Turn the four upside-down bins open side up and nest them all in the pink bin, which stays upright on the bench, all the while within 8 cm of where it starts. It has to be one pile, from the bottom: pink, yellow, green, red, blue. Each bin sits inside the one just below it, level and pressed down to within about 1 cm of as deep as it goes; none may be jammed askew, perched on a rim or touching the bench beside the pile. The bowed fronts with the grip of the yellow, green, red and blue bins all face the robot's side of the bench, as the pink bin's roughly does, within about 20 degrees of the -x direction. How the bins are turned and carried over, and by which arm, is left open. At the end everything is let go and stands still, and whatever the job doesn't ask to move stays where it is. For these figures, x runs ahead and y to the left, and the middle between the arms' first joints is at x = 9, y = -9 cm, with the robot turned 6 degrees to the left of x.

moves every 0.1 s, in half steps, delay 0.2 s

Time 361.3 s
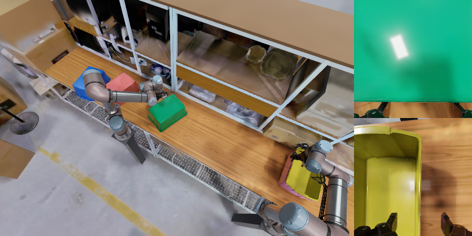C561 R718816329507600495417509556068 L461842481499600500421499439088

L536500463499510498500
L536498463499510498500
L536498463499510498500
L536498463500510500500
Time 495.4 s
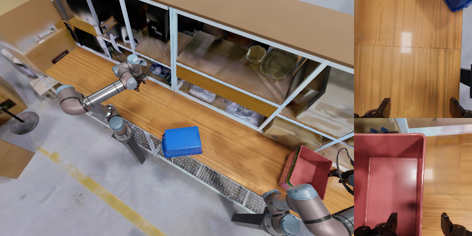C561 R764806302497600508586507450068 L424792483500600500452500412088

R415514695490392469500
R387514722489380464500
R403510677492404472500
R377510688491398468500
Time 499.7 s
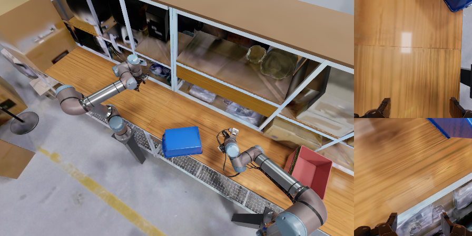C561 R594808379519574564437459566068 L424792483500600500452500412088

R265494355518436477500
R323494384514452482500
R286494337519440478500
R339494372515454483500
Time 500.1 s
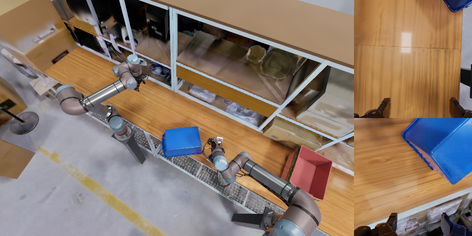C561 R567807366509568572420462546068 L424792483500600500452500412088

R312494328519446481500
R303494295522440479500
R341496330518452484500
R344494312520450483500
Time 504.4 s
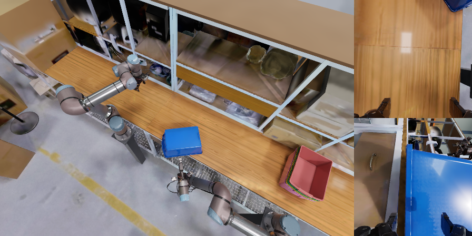C561 R505864352490491599501400491068 L424792483500600500452500412088

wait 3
R502498511
R507496522
R507494522
R511492529
R511490533
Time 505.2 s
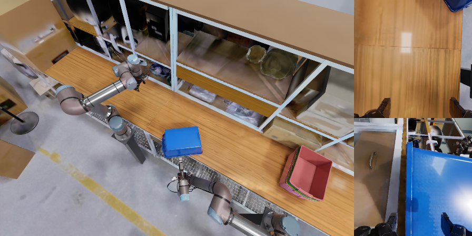C561 R506864354490491599501400492068 L424792483500600500452500412088

R511488529
R511488533
R512488535500498500500
R509490530
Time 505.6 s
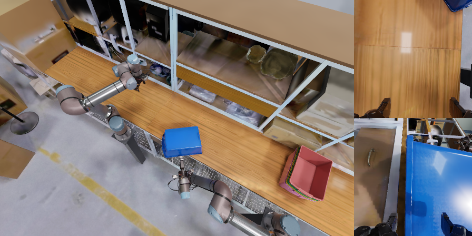C561 R508864357490492599501400492068 L424792483500600500452500412088

R510490527
R510492524
R510492524
R510492524
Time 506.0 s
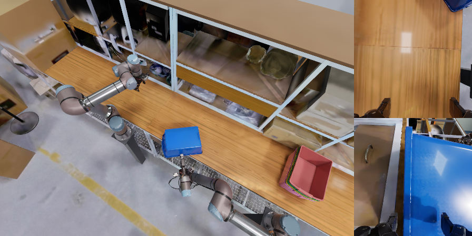C561 R509863361489492599501400492068 L424792483500600500452500412088

R507486519
R504482514
R501472509
R500462507
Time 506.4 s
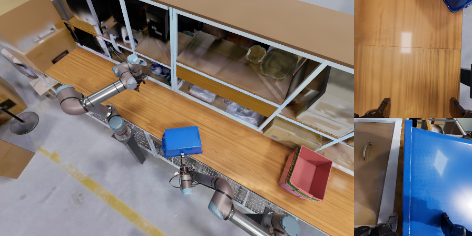C561 R510863364489492599501400492068 L424792483500600500452500412088

R500454504
R499448503
R499446503
R498454501
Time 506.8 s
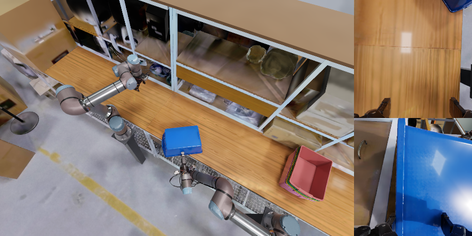C561 R511859364489492599501400492068 L424792483500600500452500412088

R497454502500500500492
R498454504500500500492
R498450504500500500492
R499446506
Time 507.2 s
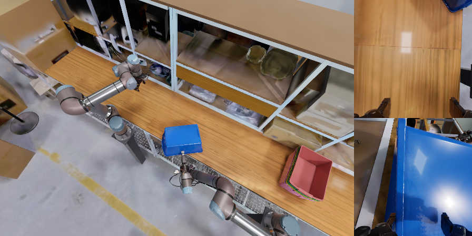C561 R511854364489492599500400492068 L424792483500600500452500412088

R499444506
R499444506
R498448504
R499448506
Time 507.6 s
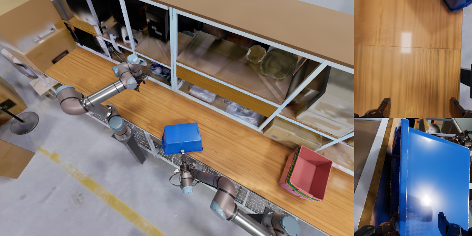C561 R511849365489492599500400492061 L424792483500600500452500412088

R497448507
R498446508
R498444508
R498444508
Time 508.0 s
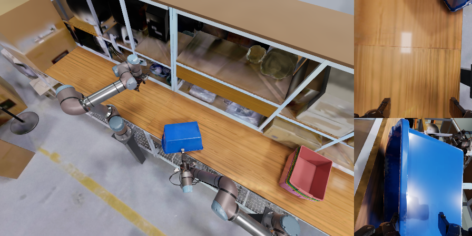C561 R511843366489492599500400492061 L424792483500600500452500412088

R498444508
R498448508
R498448508501500502492
R496448509501500502492
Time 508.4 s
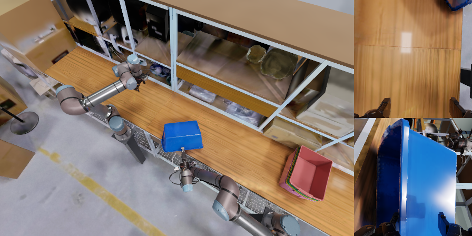C561 R510837367489492599500400492061 L424792483500600500452500412088

R496446509501500502492
R496446509
R496444509
R498454508
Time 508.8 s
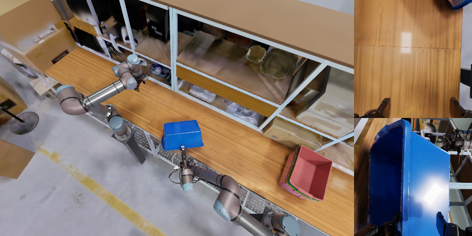C561 R510831368490492599501400492052 L424792483500600500452500412088

R498460515
R497466525
R497474525
R495474534
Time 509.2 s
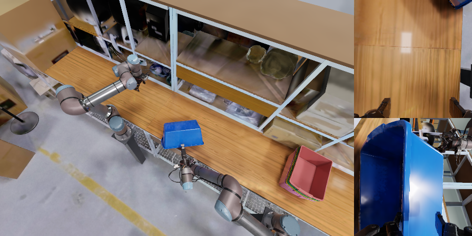C561 R510826369490492599501400492052 L424792483500600500452500412088

R495476536
R495480534
R495482534
R496484531
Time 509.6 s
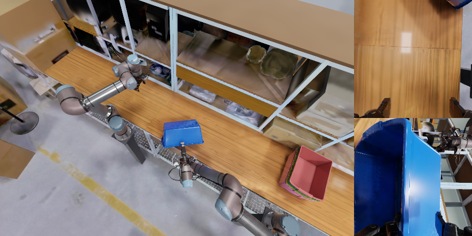C561 R510824373490492599501400492052 L424792483500600500452500412088

R497488525500498500495
R496492519500498500495
R497484511500498500477
R497476507500500500477
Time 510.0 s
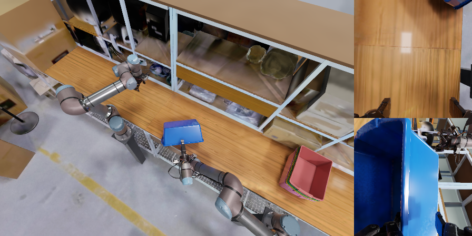C561 R509822377489492599501400492052 L424792483500600500452500412088

R498464504500500500460
R498452501500500500460
R498454501501500502461
R500452500500500500470
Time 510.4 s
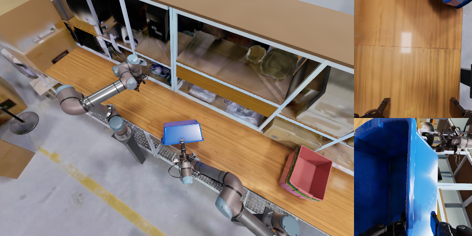C561 R509821378489492599500400492034 L424792483500600500452500412088

R501452497501500502480
R501450497500500500489
R500446496500500500489
R500446496500500500490
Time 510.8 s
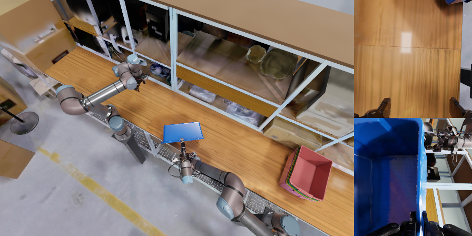C561 R509816378489492599501400492010 L424792483500600500452500412088

R500450496500500500491
R507454500493496500491
R514460508483492496491
R521464515477488493491
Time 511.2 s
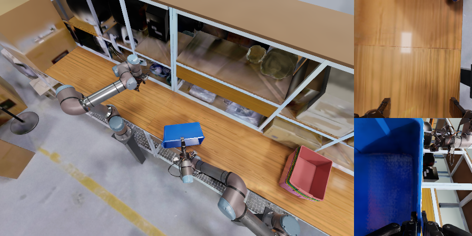C561 R509810378489492599500400492009 L424792483500600500452500412088

R521472515480490494491
R522474517475488494491
R525474517475488494491
R526472519471486495491
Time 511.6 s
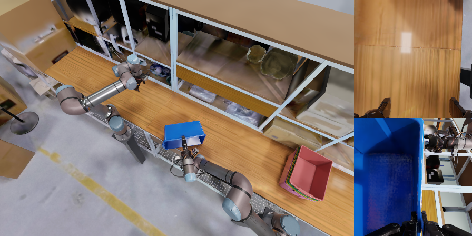C561 R511807379485500599498400500009 L424792483500600500452500412088

R521476515476490496491
R524476516475488494491
R525474517472488494491
R529472520470486493491
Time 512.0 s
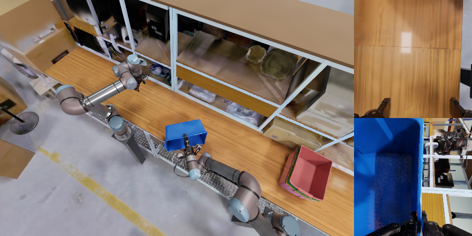C561 R514804381480513597495401512009 L424792483500600500452500412088

R523476514475490494491
R524476516475490494491
R524476516474488493491
R528472518471486492491
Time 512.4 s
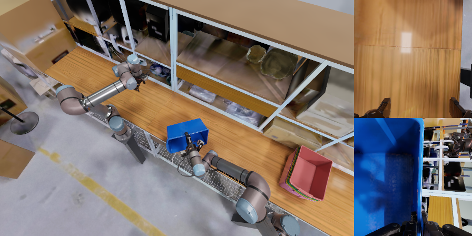C561 R517802384476525594491403523009 L424792483500600500452500412088

R523476514477490493491
R524474516475488494491
R525474517472488494491
R528472518470486493491
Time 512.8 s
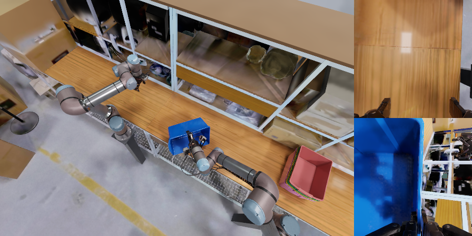C561 R520800386473536589486407533009 L424792483500600500452500412088

R523476514476490496491
R524476516475488494491
R525474517475488494491
R528472518471486492491
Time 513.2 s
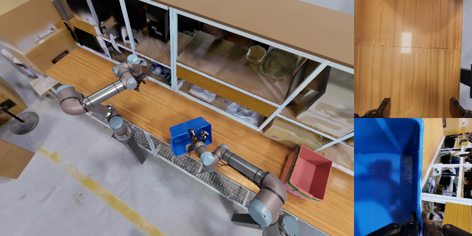C561 R523798388469546583482411543008 L424792483500600500452500412088

R521472515478490495491
R518470510470492490491
R513468506463496486491
R510466505455498481491
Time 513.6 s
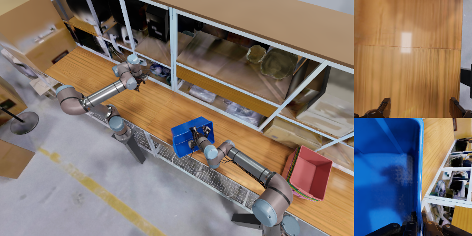C561 R526796390467555577477417550008 L424792483500600500452500412088

R511464503449500480491
R510462501446500477491
R511462498446500477491
R511464498445500476491
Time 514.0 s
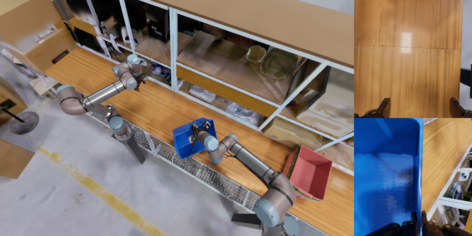C561 R527793391471570565471429564008 L424792483500600500452500412088

R511468498445500476491
R508474497458500482491
R505480497471500488491
R503488498484500493491
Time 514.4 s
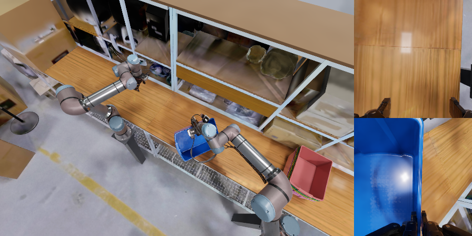C561 R528789391480587545464451579008 L424792483500600500452500412088

R502492499492500498491
R500494500
hold
hold
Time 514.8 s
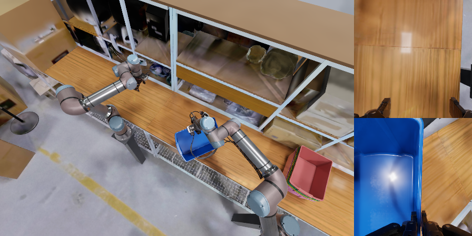C561 R529788391483591539463458583008 L424792483500600500452500412088

hold
hold
hold
hold
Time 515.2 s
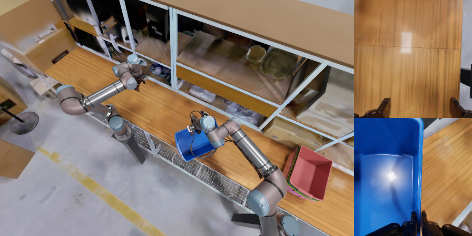C561 R528787391482591538463458583008 L424792483500600500452500412088

R515498502501500497491
R557492509499498491491
R620482514497494483491
R695466517493490474491
R769456511488486465491
R728462506489488471491
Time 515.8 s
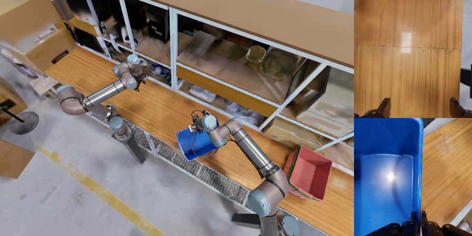C561 R537786392486592537460460583008 L424792483500600500452500412088

R771458488483486468491
R701470485486490478491
R751466463480486472491
R792464435476482470491
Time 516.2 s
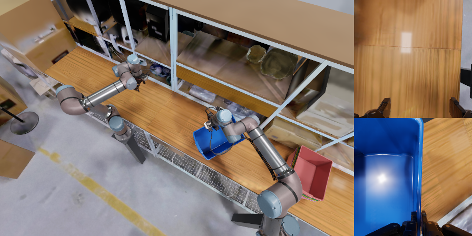C561 R568782393496595532451471582008 L424792483500600500452500412088

R743472439480484475491
R773472409474482474491
R698480425479486482491
R723482396474484481491
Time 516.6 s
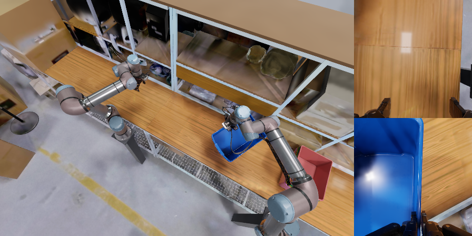C561 R595778388504597524444482581008 L424792483500600500452500412088

R733484370469480481491
R686490390474484485491
R687492373471482488491
R669496370472484489491
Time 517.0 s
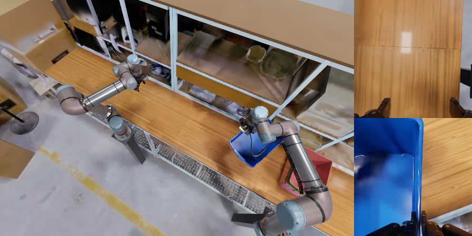C561 R625776375511598513437497578008 L424792483500600500452500412088

R651498372474484493491
R619500392478488495491
R580500424485492498491
R546500452490494499491
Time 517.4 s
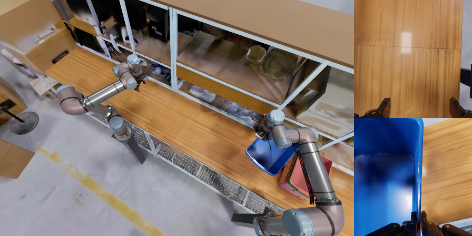C561 R645775361515599503432508573008 L424792483500600500452500412088

R523500473494498499491
R510500486
R505500492
R504500495
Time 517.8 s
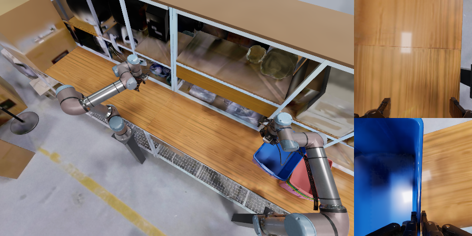C561 R650775355515599500431511572008 L424792483500600500452500412088

R502498496
hold
hold
hold
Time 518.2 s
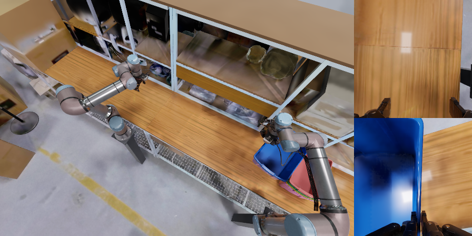C561 R650775355515599499431511572008 L424792483500600500452500412088

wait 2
R507500500
R533498496501498502491
R570494491501496502491
R615494480500492504491
R656492466500490504491
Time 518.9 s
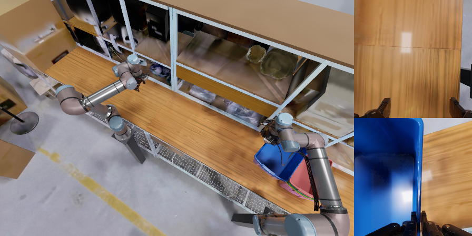C561 R652775354515599499431511571008 L424792483500600500452500412088

R692492448501488506491
R715492429503486505491
R727494410503484505491
R728496390505484504491
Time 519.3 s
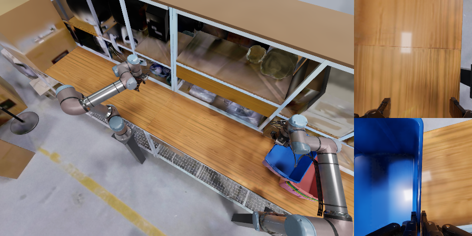C561 R669774351514599500428510569008 L424792483500600500452500412088

R719500374506482501491
R703504365504482500491
R681506363506484499491
R655510367505484497491
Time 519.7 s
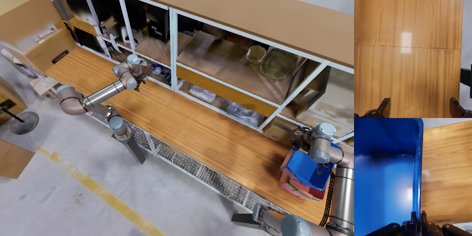C561 R700773337512599503423507563008 L424792483500600500452500412088

R628510380505486497491
R599510398502490496491
R570510423502492496491
R544508449
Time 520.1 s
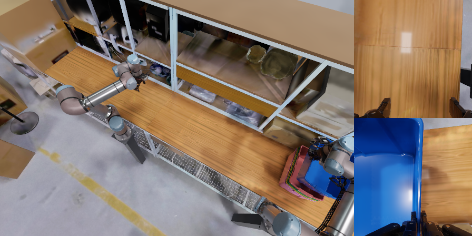C561 R718774321513599506419507558008 L424792483500600500452500412088

R524506471
R512504485
R506502494
hold
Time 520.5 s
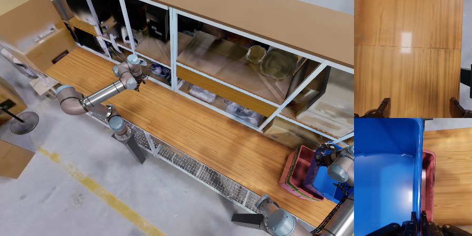C561 R723774315514599507418507557008 L424792483500600500452500412088

hold
hold
R498500504
R498500504
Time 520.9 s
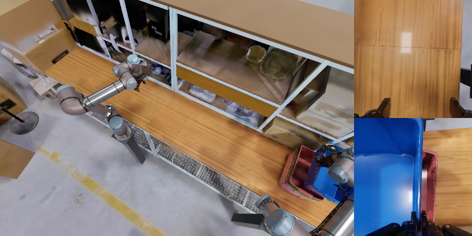C561 R724775315514599507418507556008 L424792483500600500452500412088

hold
hold
hold
hold
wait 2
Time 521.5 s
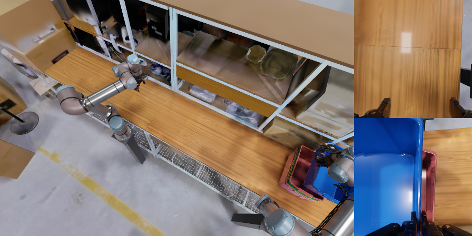C561 R723775315514599507418507556008 L424792483500600500452500412088

R494504506499500498491
R488510515498500497491
R482514523499500494491
R477518531497500492491
R474522533496500490491
R479518527497500492491
R479518527497500492491
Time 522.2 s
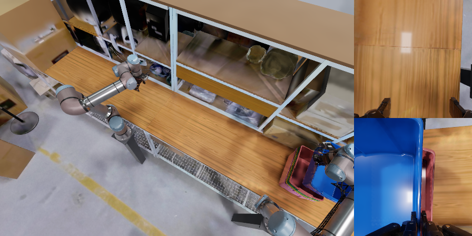C561 R721776318516598506418510556008 L424792483500600500452500412088

R479518527497500492491
R476520529497500492491
R474522533496502490491
R472522534496502490491
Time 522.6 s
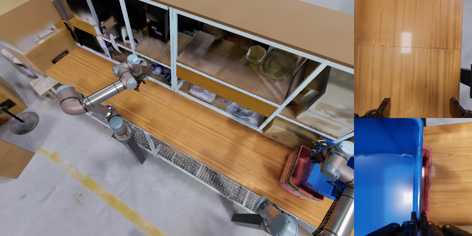C561 R719778322520598505418514556008 L424792483500600500452500412088

R479518527496502493491
R481524519
R484532512
R484538508
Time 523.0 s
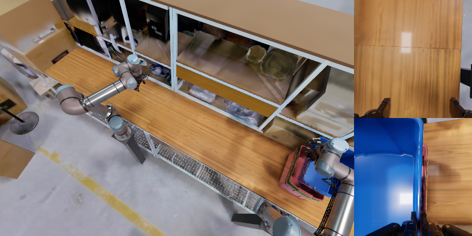C561 R716780325523597504419517557008 L424792483500600500452500412088

R484542508
R486544500
R487546494499500503491
R488548489499500506491
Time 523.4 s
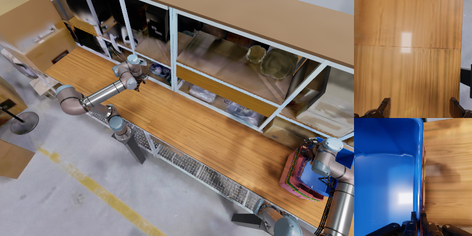C561 R714784327524597503420518557008 L424792483500600500452500412088

R490542488
R495542492498500508491
R502542496498500508491
R507544500496500509491
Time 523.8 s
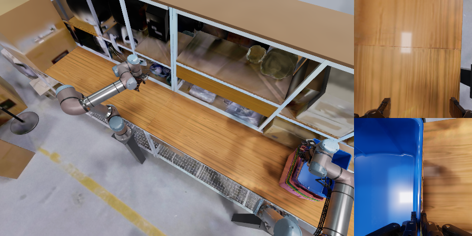C561 R713789326522597503419517556008 L424792483500600500452500412088

R512548504496500512491
R515550505496500512491
R515550505496500512491
R515550505496500512491
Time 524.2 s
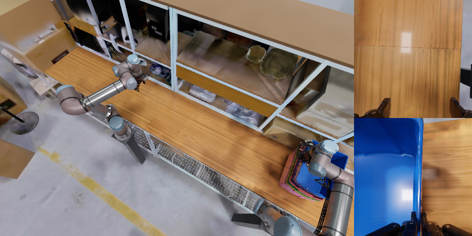C561 R714794326518598501419514556008 L424792483500600500452500412088

R513544506495500510491
R512546504495500510491
R510546505495500508491
R509548504495500508491
